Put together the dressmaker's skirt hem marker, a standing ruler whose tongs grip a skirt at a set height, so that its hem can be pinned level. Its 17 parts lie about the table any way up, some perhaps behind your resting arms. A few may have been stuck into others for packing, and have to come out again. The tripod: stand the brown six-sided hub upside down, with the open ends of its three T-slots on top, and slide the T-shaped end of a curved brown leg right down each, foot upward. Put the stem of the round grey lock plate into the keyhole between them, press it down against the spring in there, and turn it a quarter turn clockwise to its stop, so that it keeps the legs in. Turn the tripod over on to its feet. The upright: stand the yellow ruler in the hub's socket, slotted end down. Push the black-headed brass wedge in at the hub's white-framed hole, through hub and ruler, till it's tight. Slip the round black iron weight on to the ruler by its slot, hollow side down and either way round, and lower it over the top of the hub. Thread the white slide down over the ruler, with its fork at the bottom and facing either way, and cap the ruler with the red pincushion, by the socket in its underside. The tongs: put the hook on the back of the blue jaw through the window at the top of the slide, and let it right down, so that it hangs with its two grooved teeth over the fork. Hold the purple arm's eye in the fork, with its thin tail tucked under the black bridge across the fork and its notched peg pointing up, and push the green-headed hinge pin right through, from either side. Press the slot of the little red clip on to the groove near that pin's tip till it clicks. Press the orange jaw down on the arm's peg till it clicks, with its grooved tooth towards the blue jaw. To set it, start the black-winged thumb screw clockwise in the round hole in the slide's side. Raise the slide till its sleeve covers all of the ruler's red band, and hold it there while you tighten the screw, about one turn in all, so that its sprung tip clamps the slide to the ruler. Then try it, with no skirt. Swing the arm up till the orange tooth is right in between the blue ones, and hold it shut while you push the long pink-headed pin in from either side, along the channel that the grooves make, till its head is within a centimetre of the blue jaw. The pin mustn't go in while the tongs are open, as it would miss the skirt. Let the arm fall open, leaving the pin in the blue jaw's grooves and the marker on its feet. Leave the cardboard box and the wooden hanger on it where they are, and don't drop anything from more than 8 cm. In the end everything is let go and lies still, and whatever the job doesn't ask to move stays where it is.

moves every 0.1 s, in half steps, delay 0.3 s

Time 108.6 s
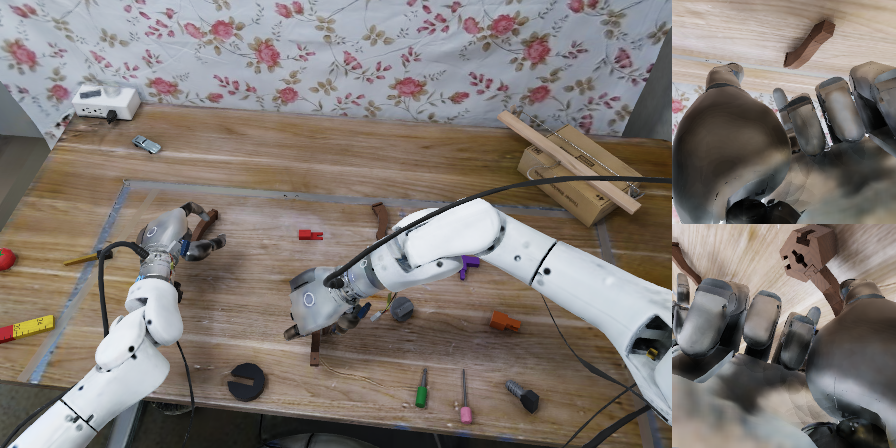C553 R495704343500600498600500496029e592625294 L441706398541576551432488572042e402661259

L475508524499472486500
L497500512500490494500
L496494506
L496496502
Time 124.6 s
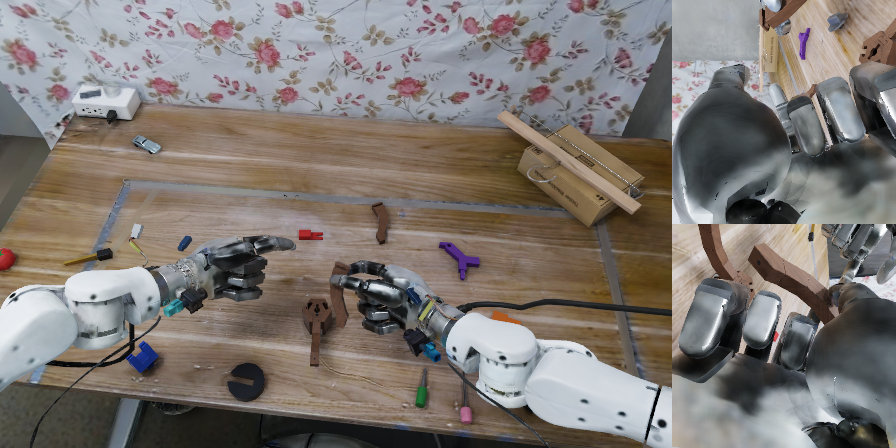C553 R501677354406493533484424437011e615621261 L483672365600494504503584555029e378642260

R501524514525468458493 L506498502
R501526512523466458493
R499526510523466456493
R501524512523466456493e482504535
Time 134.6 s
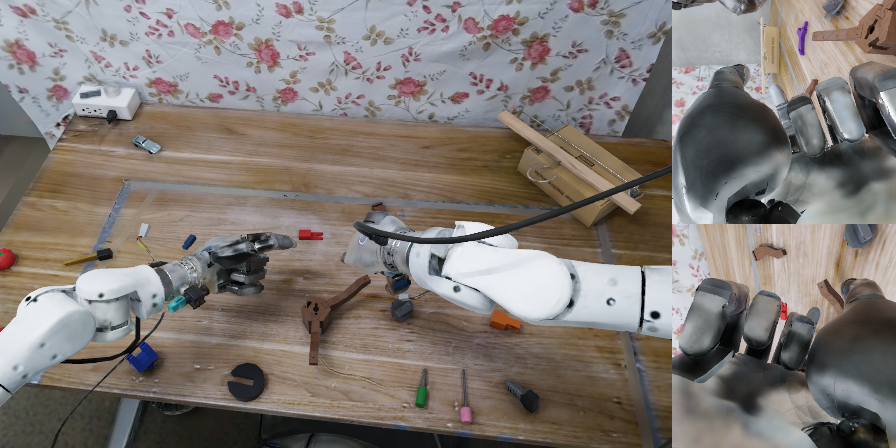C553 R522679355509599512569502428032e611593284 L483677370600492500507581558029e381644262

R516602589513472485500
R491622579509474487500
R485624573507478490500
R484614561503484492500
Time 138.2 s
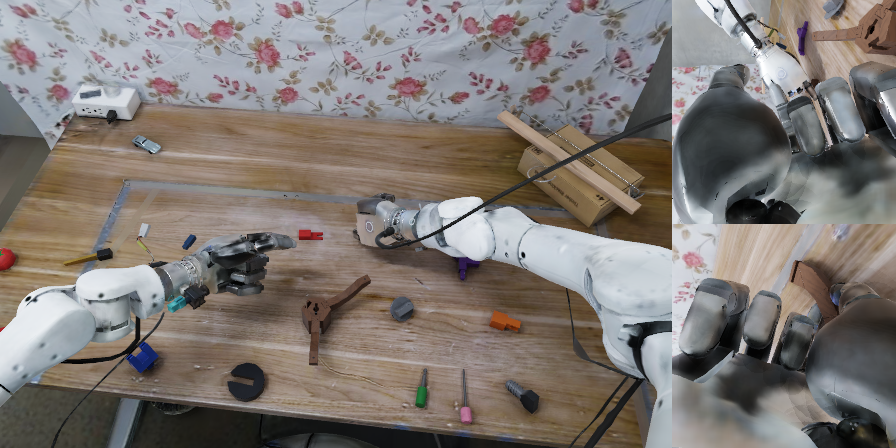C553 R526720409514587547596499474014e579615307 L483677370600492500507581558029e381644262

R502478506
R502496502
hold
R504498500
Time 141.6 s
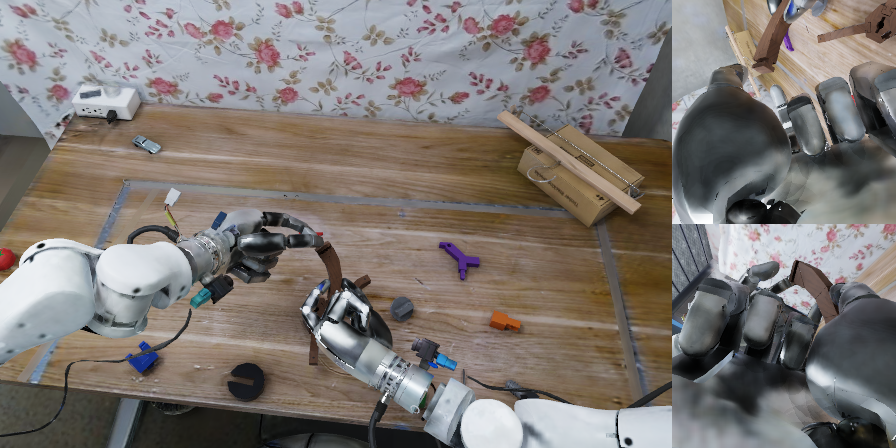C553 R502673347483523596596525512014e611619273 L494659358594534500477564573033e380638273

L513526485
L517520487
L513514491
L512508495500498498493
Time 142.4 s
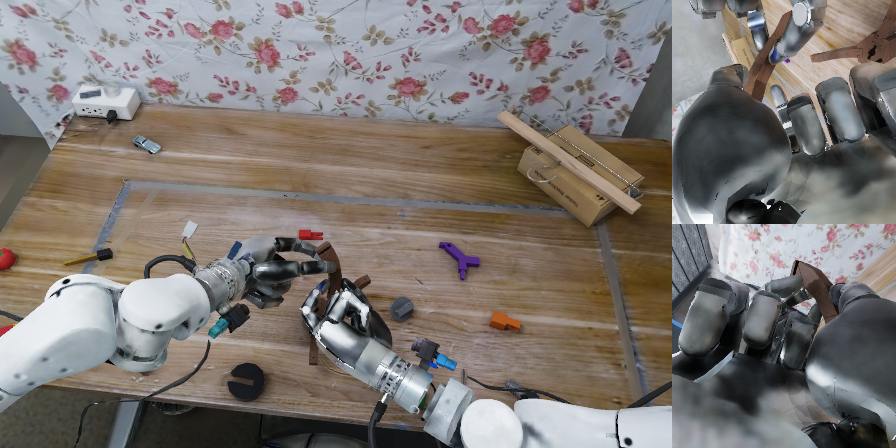C553 R502673347483523596596525512014e611619273 L498667353594533500477566572031e382642270

L506500508500500500494
L503498508500500500478
L500500504500500500480
L498502504500498500492
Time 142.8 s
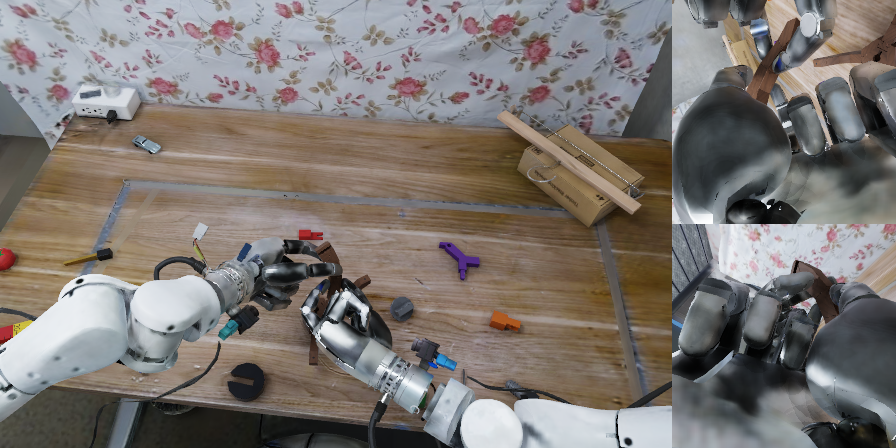C553 R502673347483523596596525512014e611619273 L501667353594533500477566572022e385644272

L498502502500498500492
L498502502500500500492
L496502502
L496502502
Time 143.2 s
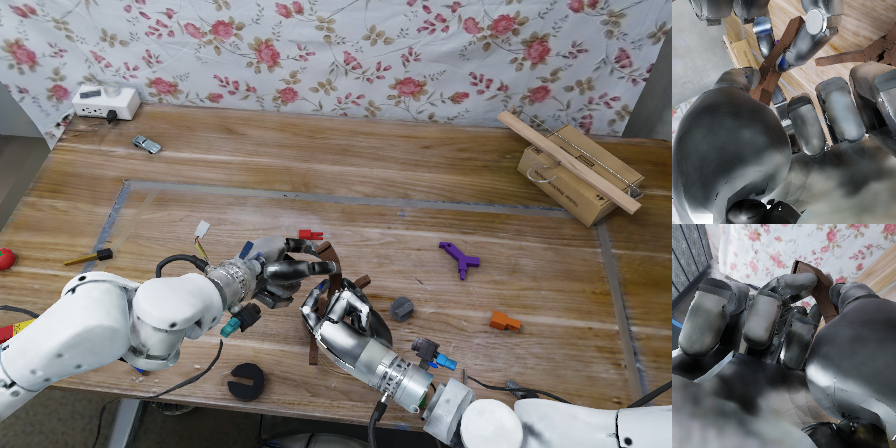C553 R502673347483523596596525512014e610619273 L502667353594533500477566572012e385644272

hold
hold
hold
R500500500500500500525
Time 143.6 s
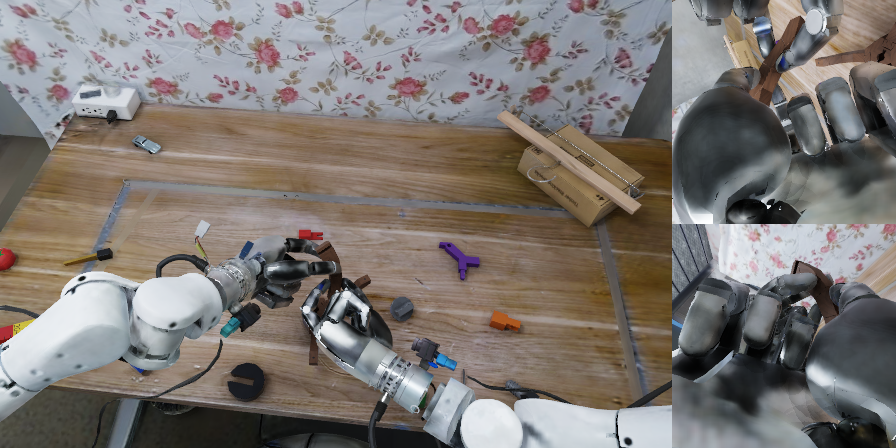C553 R502673347483523596596525512013e610619273 L502667353595533500477566572012e385644272

R500500500500500500525
R500500500500500500516
L502498498
R505496482 L504498498
R506492468 L504498498
R510496465
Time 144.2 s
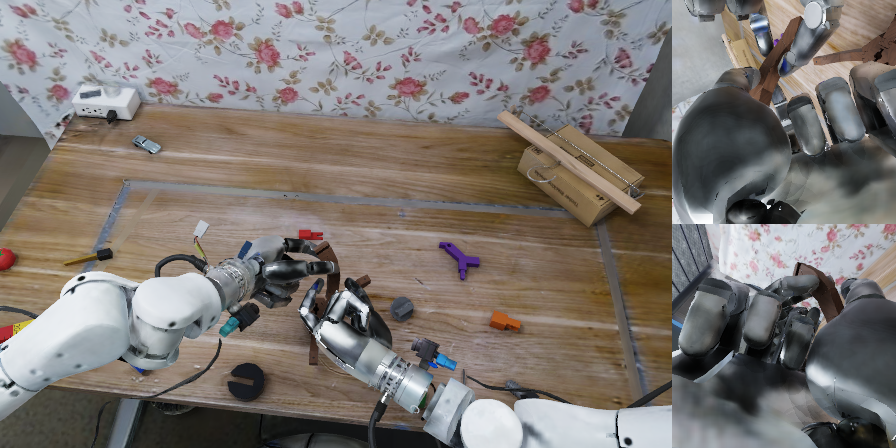C553 R502673347483523596596525512032e611619273 L501668354594533500477566572012e385644272

R509500479
R509502483
R509500481
R507502482
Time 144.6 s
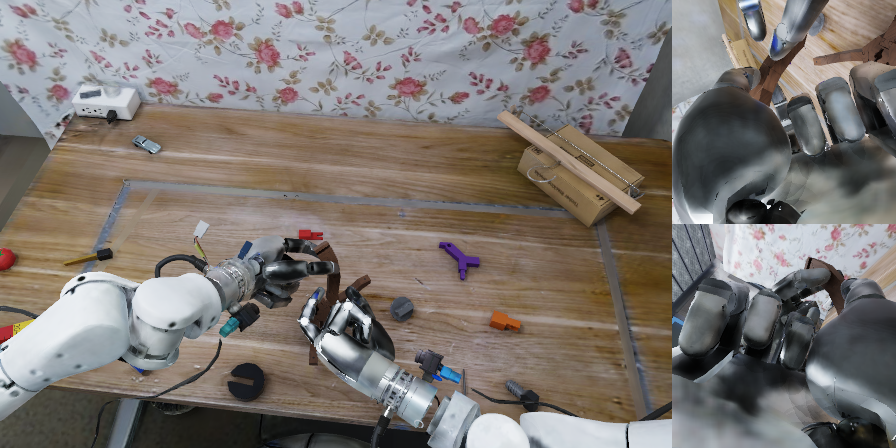C553 R502671342482522596596525512032e612618270 L501668354594533500477566572012e385644272

R507502486
R507500486
R507500486
R505502486
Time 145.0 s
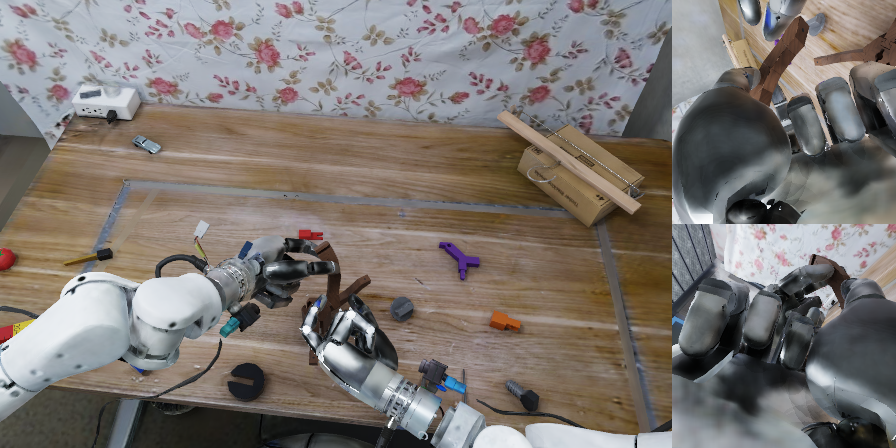C553 R503671339482522596596525512032e613617268 L501668354594533500477566572012e385644272

R505504492e500494504
R506504496e499494508
hold
hold
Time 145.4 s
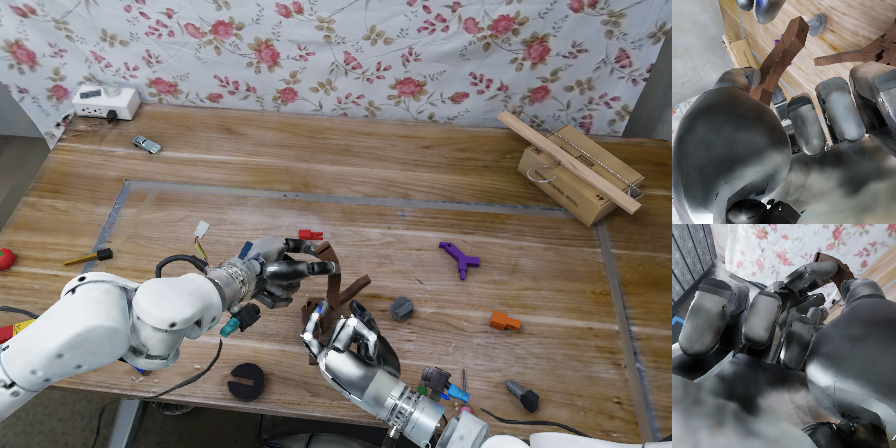C553 R503670336482523596596525512032e614617266 L501668354594533500477566572012e385644272

hold
hold
R510494527496506502500 L452496507507512518492
R518486555490512507500 L407492514514524537492
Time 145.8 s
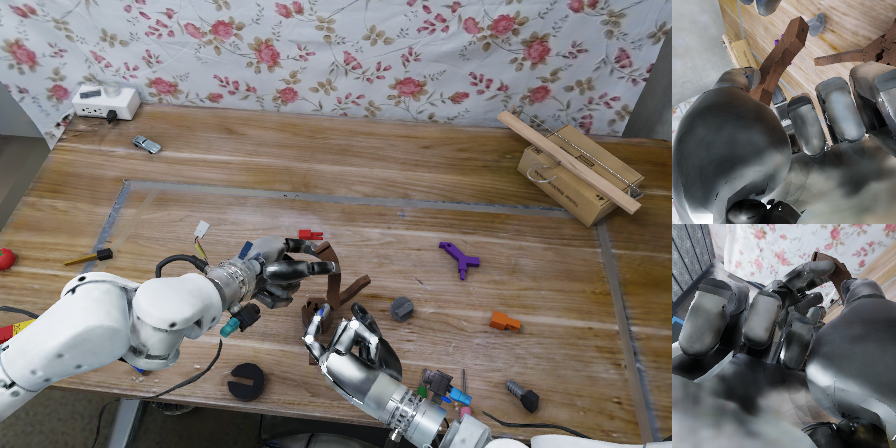C553 R504670335482523596596525512032e614616267 L501668354594533500477566572012e384642272

R520478567491514509500 L398498531523526549492
R518472567493514508500 L422506531525528551492
R516474565493514508500 L449518515521530549492
R516474565493514508500 L459522513519530549492
R518474569491514509500 L467524510519532547492
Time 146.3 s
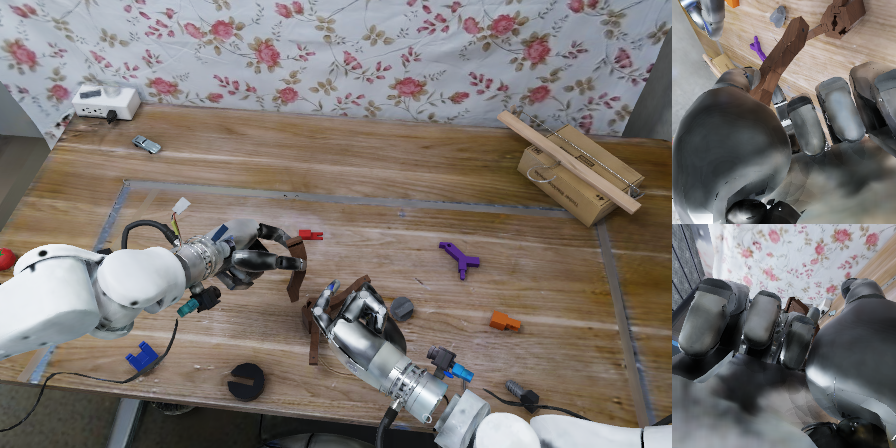C553 R508669346490530595596530501032e614614269 L488668356582556490475552582012e376629276

R521472573491514511500 L471524510519532547492
R525464583489518513500 L474530508517532549492
R532462592487522515500 L478532505517532549492
R541450606487526521500 L484532503517532547492
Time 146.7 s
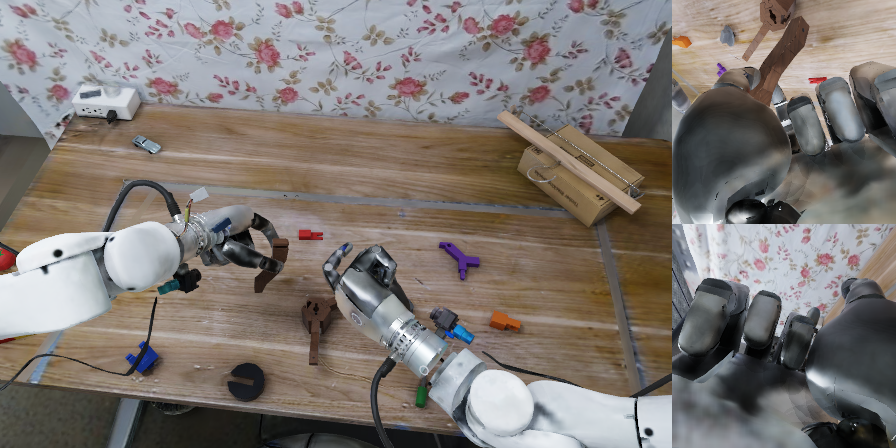C553 R513666359498537593593535487032e613612273 L480673359555582485481530593012e375619283

R547446615486532527500 L486536501517532547492
R552440621484536533500 L490538503515532545492
R552440619484536535500 L490540501515530545492
R553446609484536537500 L492540504517530545492
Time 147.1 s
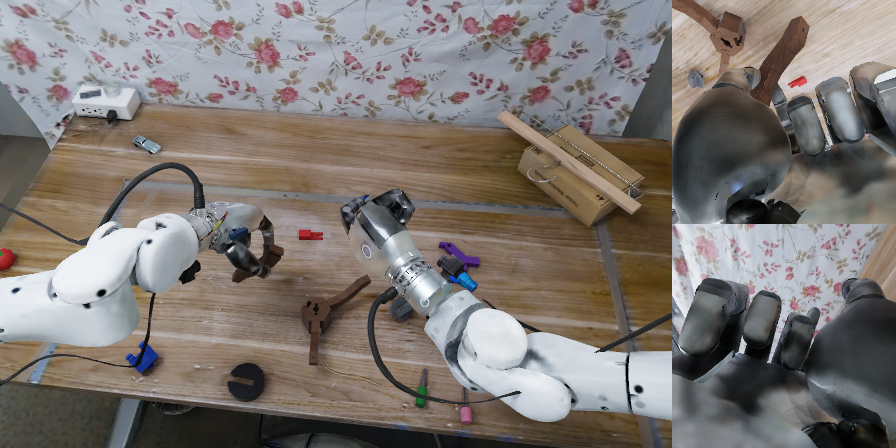C553 R521661378509550586583544466032e611609279 L474679361520597490495512599012e378612292

R550452599484536539500 L496542500515530545492
R547464585485536541500e474508532 L498544500515528545492
R545470577485536541500e472512530 L500544502515528545492e551500545
R540490562483536543500 L506546502515528543492e555506541
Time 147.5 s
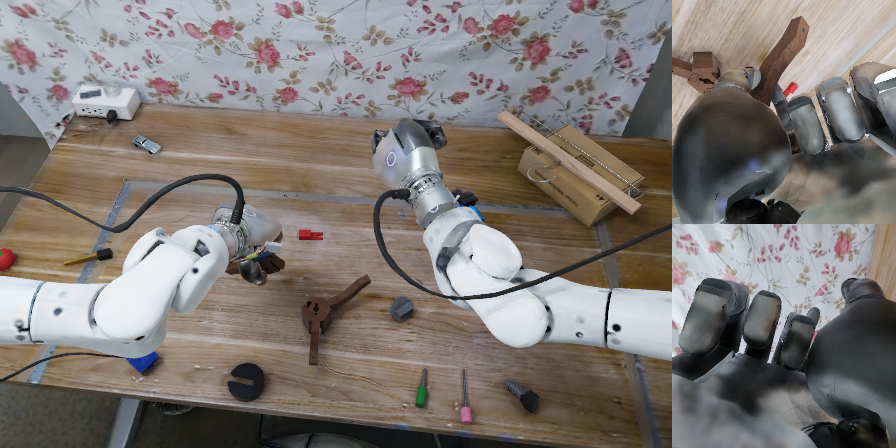C553 R532653400516565574556555439032e606606287 L473686362487599502514500599012e384608301

R535500554481536543500 L510548499513528541492
R529512542481534545500 L520552499513528541492
R524516535483532545500 L530550502515526539492
R517528523481532545500 L546552497512522533492
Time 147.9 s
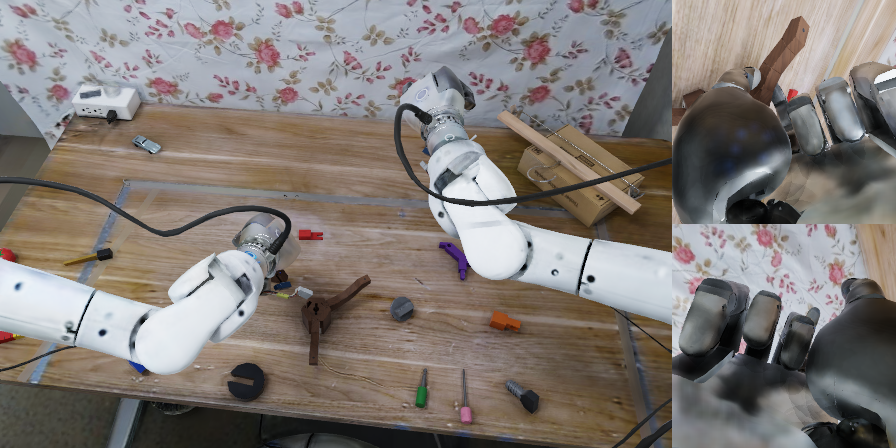C553 R542650416511581557515556418032e600607294 L473696363457588521536496593012e397608311

R511534517481532545500 L558552492510518525492
R499542510479532547500 L542534491505512514492
R492548503477530548500 L517516491498504506492e533498510
R480554495477528548500 L500504498e516488507
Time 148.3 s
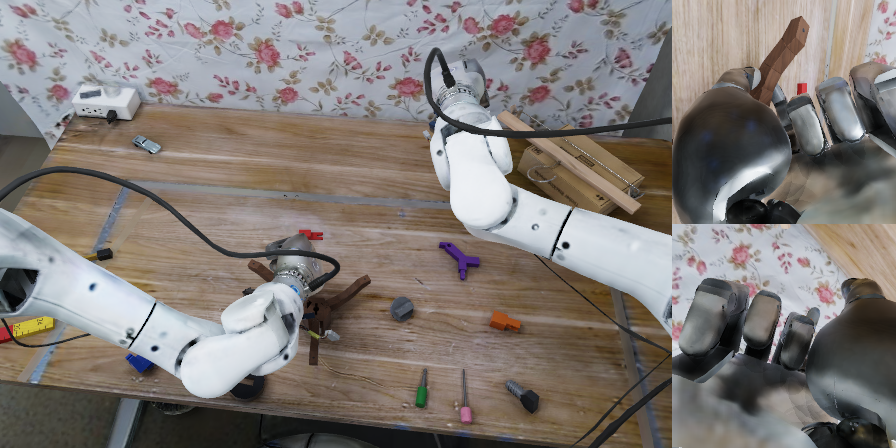C553 R546654420497589546482545412032e595610298 L479703364443575535549497587012e411610318

R475558492477530548500 L500498504
R465562484475528548500
R459562481475528550500
R450560477475526550500
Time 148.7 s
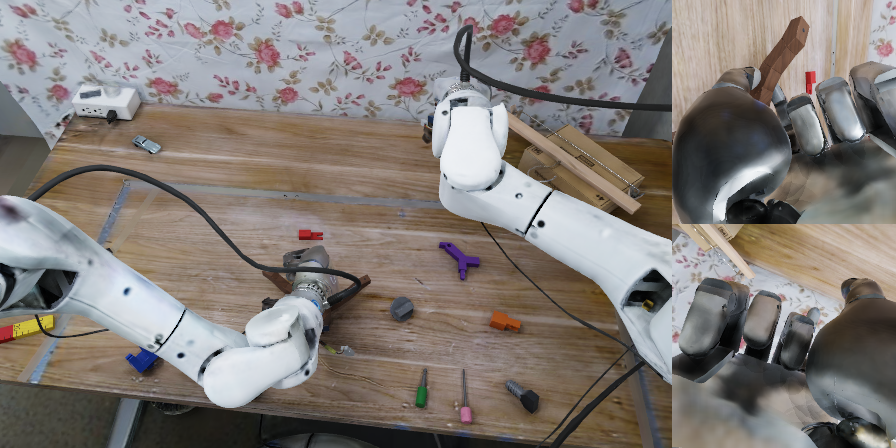C553 R544664421475591534452519414032e587616302 L483707363441572537552499585012e418611320

R444560473473526550500
R432554468473524550500 Le508490505
R422550467473522550500 Le510488505
R416548465471520552500 L502496502
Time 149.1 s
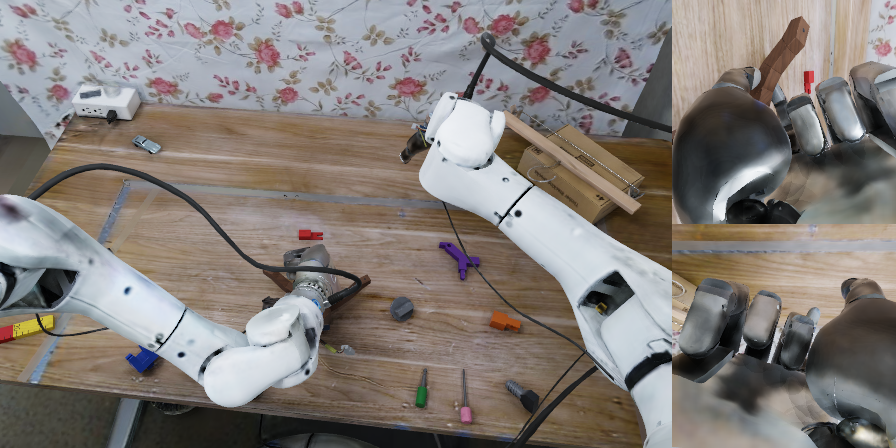C553 R534675417450583525436484425032e579623303 L483706363441572537552499585012e419611320

R416548463471522552500
R416538463469520550500
R409530462469518552500
R414512467473516548500
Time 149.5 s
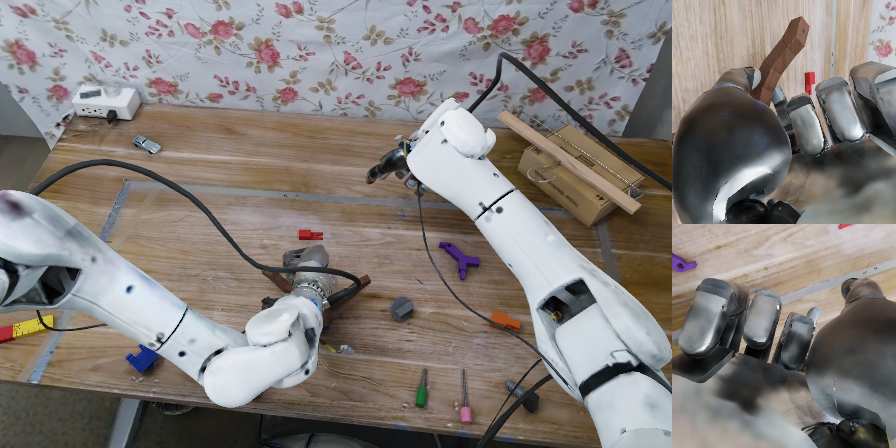C553 R518684410427565520438448441032e569630304 L482707363441572537552499586012e420610320

R420504469473514544500
R424496475475512542500
R428492476476510540500
R428492474478510539500
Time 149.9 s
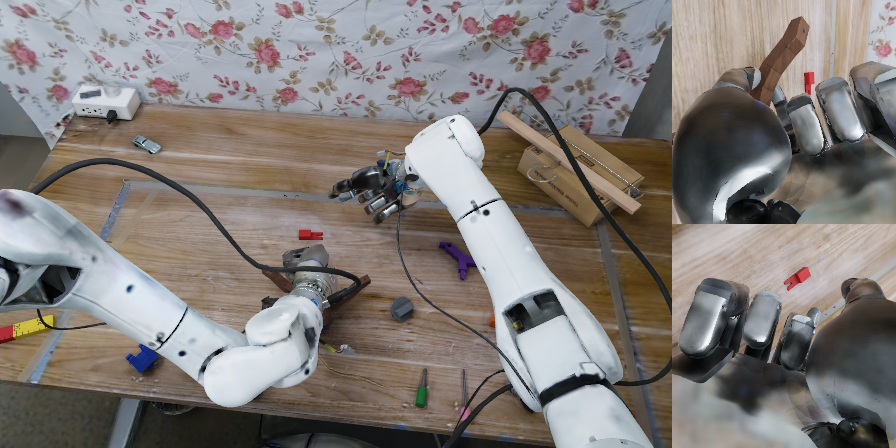C553 R501688403410540519455419461032e560635303 L482706363441572537552499586012e420610320

R428492474478510539500
R428494474476510540500
R428494474476510540500 Le508492503
R457498485485508523500 Le508492503
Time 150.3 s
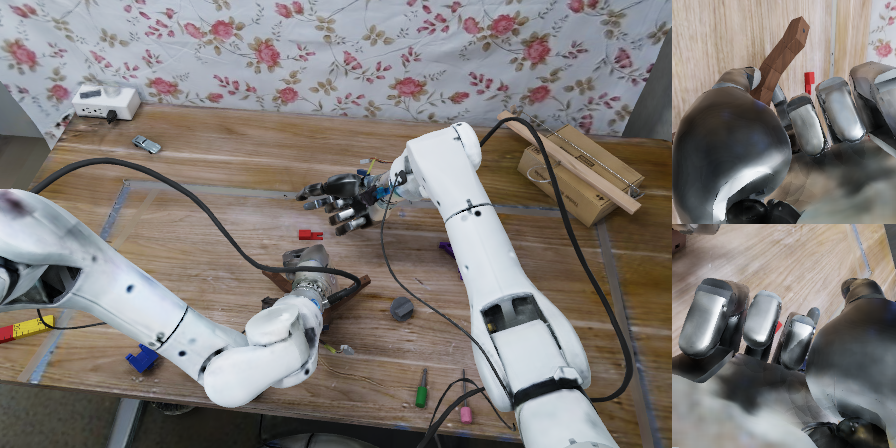C553 R486686398404517520478405478032e552636302 L482706363441572537552499586011e420610320

R488504495495504508500
R502502500
R502502500
hold
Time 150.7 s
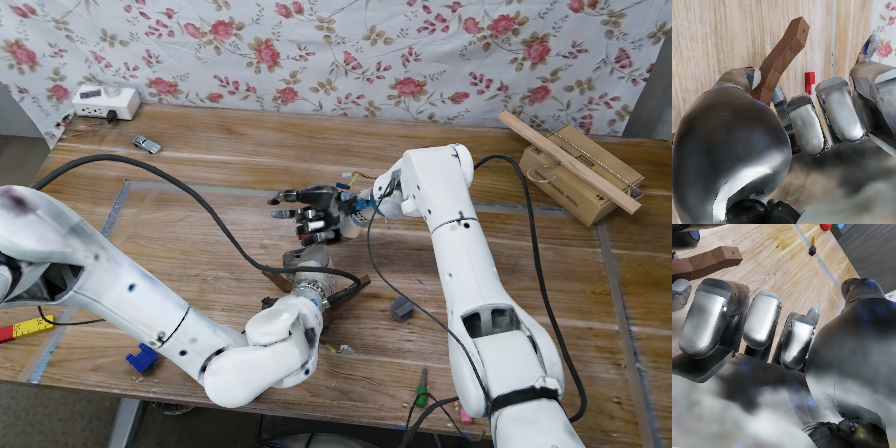C553 R474685395403500524497401490032e547638301 L483706363441572537552499586011e421609321

hold
hold
hold
hold
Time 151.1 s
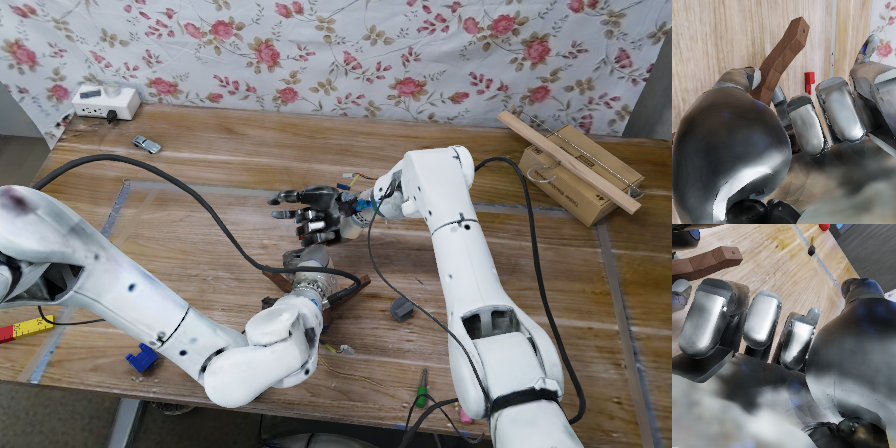C553 R475685394403500525498400490032e547638301 L482707363441572537552499586011e421609321

hold
L498506502504502498492
L496512504506502498492
L492516501504500500492
L494512498
L498506498
hold
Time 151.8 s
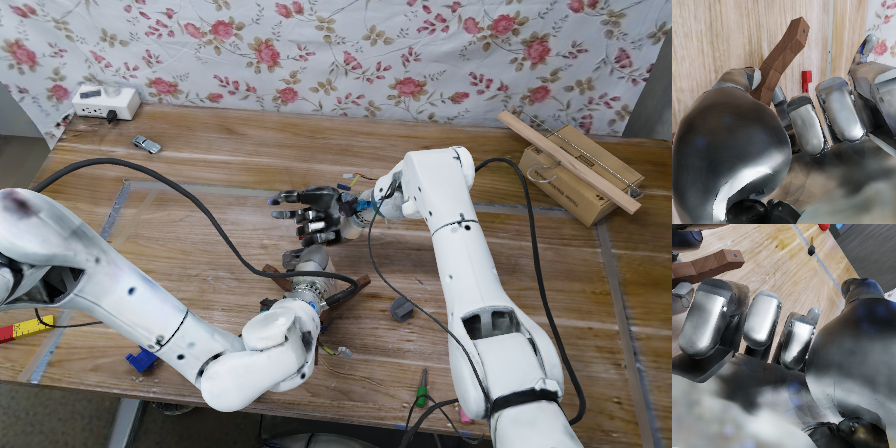C553 R475685394403500525498400490032e547639301 L482707364442572539553496585011e421610320

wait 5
L500504500
L500506500502502500493
L502508500
L500510498
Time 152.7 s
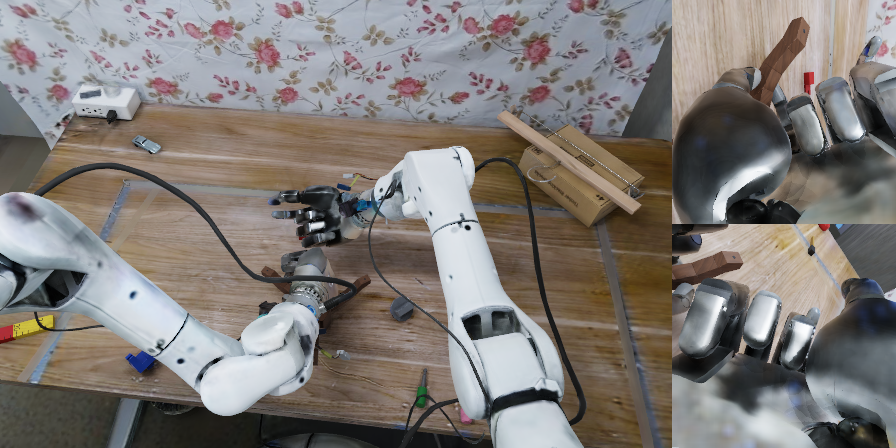C553 R475685394403500525498400490032e547639301 L482708364442571539552496585011e421611320

L500506500
hold
hold
hold
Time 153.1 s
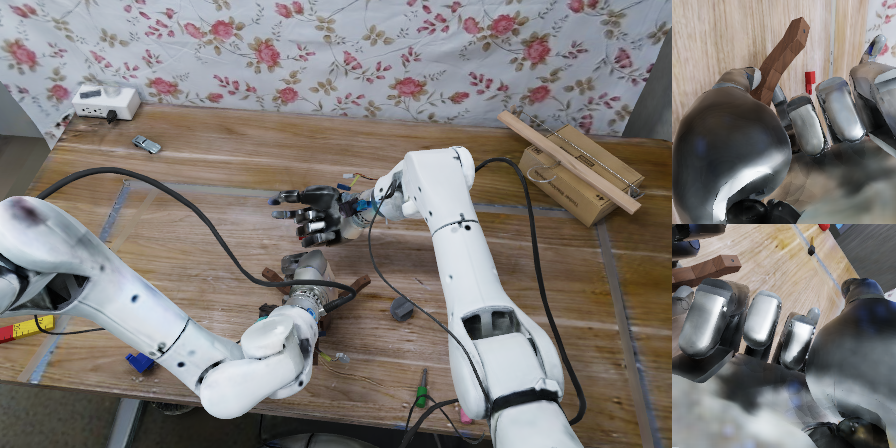C553 R475685394403500525498400490032e547639301 L482710364442571540553495585011e421612320

L500508500
L500514500
L500518498500498498493
L500516498
L502512498
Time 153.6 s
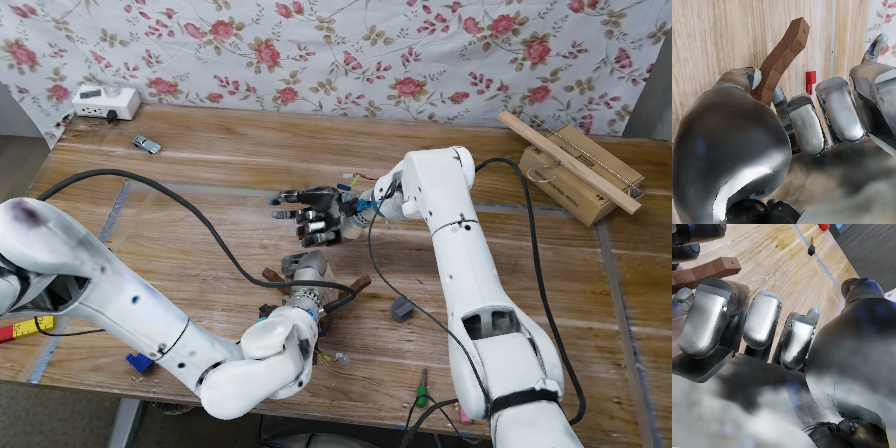C553 R475685394403500525498400490032e547639301 L482711364443571541553495585011e421613320

L502510500e494520492
L502512500502500500493e491524491
L498512498
L496508498
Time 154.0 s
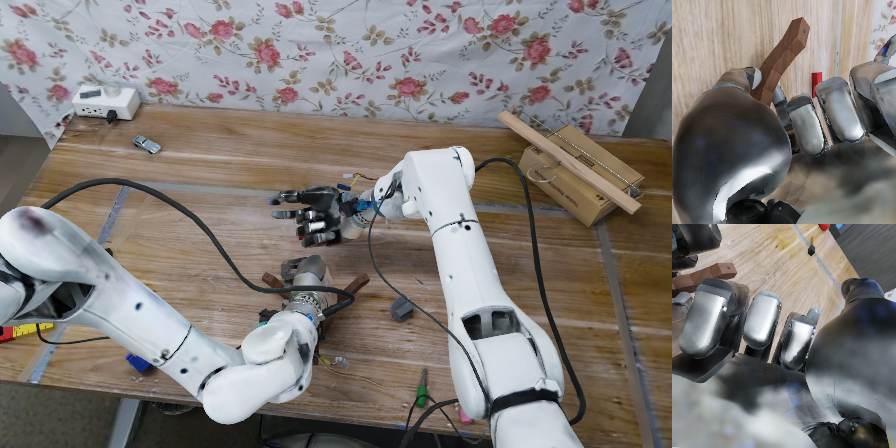C553 R475685394403500525498400490032e547639301 L482713364443571540553494585011e422615319

hold
hold
hold
hold
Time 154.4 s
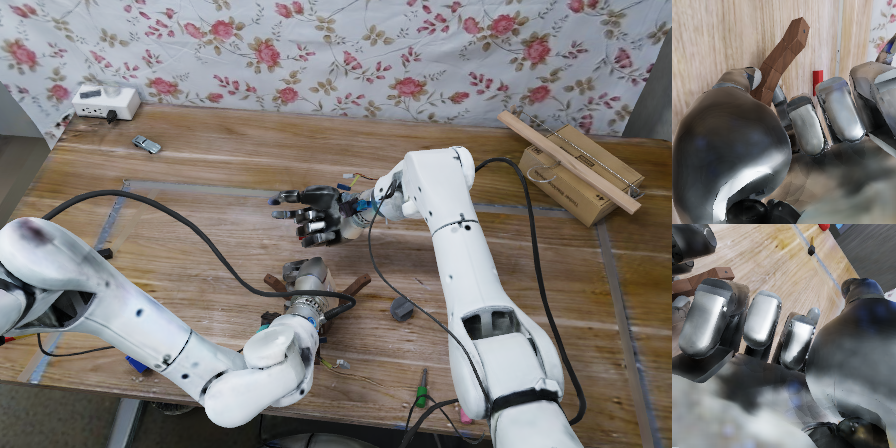C553 R475685394403500525498400490032e547639301 L482715364443571541553493585011e421618318

hold
L498502500500500500533
L500500500500500500533
L500496500500500500520
L500490502
L498488502
L498488504e486498497
L512476493e496494502
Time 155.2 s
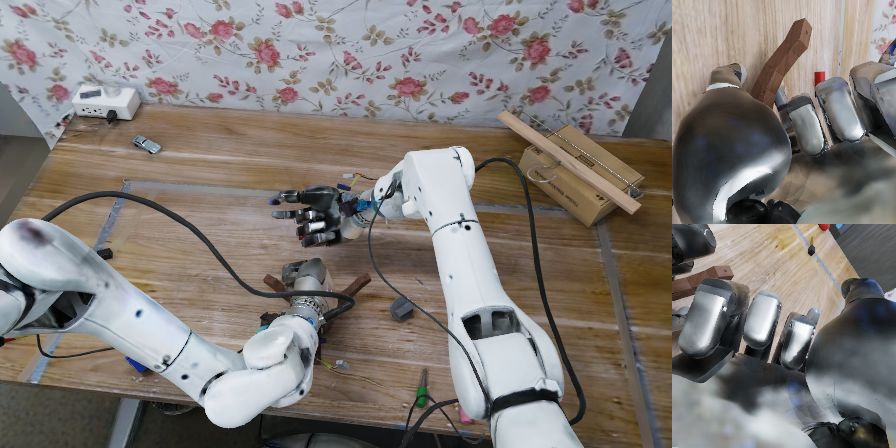C553 R475685394403500525498400490032e547639301 L482715363443571540552494585037e421618318

L527462484
L541454479
L547450483
L531466490
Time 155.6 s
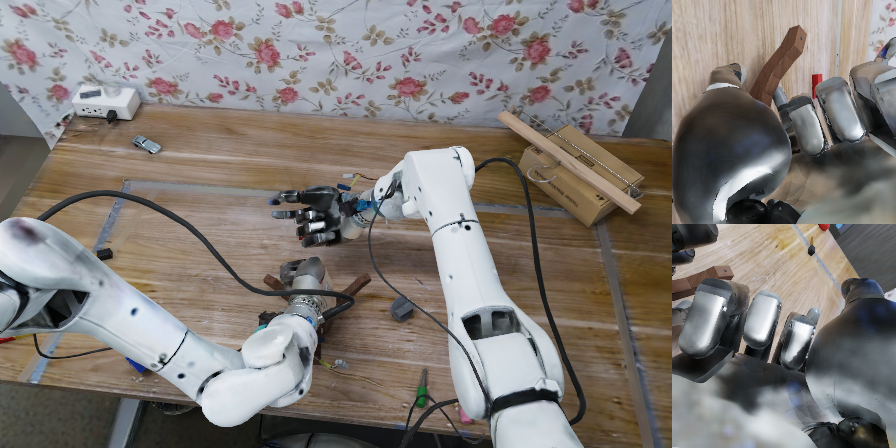C553 R475685394403500525498400490032e547639301 L482712361441571540552495585037e420617318

L518482499
L506492504
L506494504
L506494504
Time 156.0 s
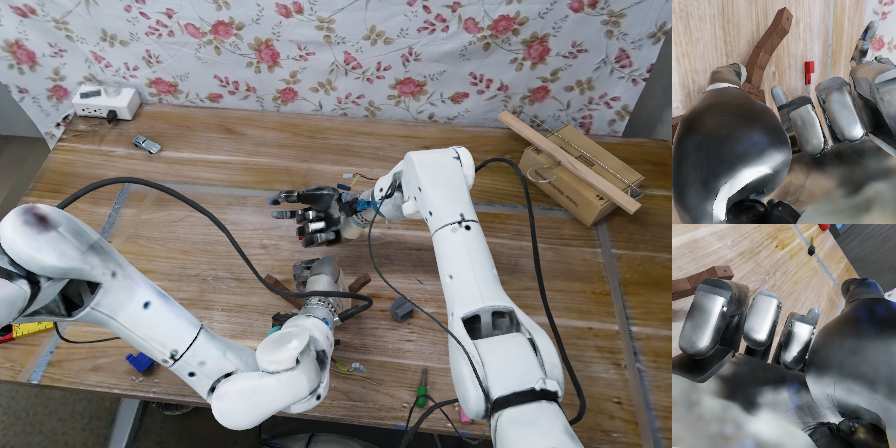C553 R475685394403500525498400490032e547639301 L487706359442571540552494585037e424614320

L504494502
L502496502
hold
hold
hold
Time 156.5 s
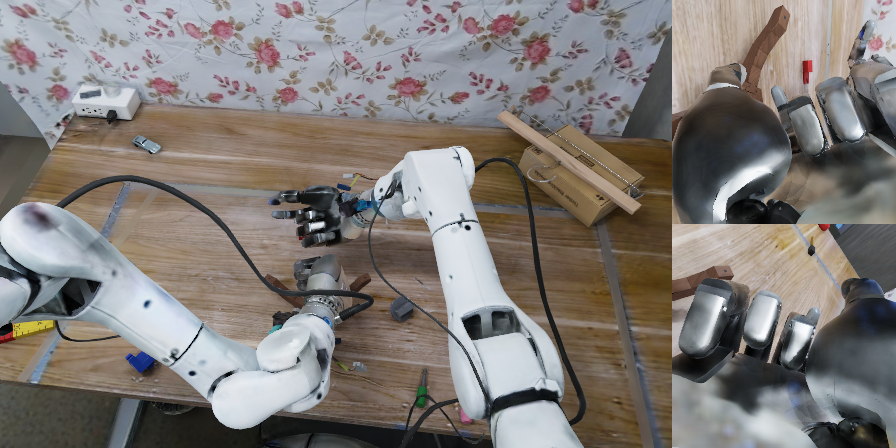C553 R475685394403500525498400490032e547639301 L488706359443571541552494585037e424614320

R535500510515490487500 L530470496496508498505
R567500518532482474500 L560440494492516497505
R588502524542478465500 L598418498491526491509
R581500521542476465500 L614416499489532491507
R581502519540476465500 L626464496487534491508
R581500519540476467500 L630510498487534489506
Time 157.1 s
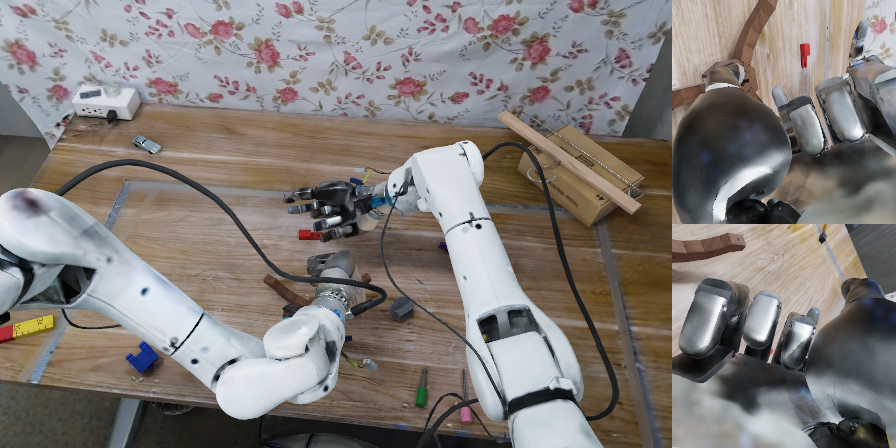C553 R483685397402507518489404476032e553639300 L496699357447574542559497581042e424610321

R581500519540476467500 L604556493487528491500
R581502519540478465500 L584574491490522495500
R577504517538478468500 L561580490490516497500
R573506513534478470500 L556572490492514497500
